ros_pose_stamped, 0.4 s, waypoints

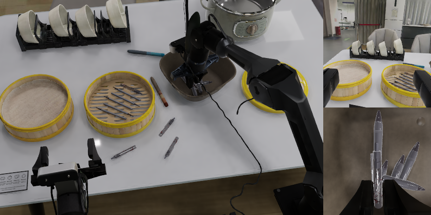R 457 -84 45, 10 4 -99, 36 -93 -1, 9. L 182 290 202, 100 0 2, 0 -100 1, 90. Camera -298 165 966, 59 -12 -80, -18 -98 1
right_pose: {position: {x: 0.4573, y: -0.0843, z: 0.0454}, orientation: {x: -0.982, y: -0.182, z: -0.052, w: 0.013}}
right_gripper: {position: 0.0086}
left_pose: {position: {x: 0.1815, y: 0.2901, z: 0.2021}, orientation: {x: 0.699, y: 0.005, z: 0.715, w: 0.003}}
left_gripper: {position: 0.0898}

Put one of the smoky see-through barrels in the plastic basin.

right_pose: {position: {x: 0.4566, y: -0.0849, z: 0.0448}, orientation: {x: -0.982, y: -0.182, z: -0.050, w: 0.012}}
right_gripper: {position: 0.0234}
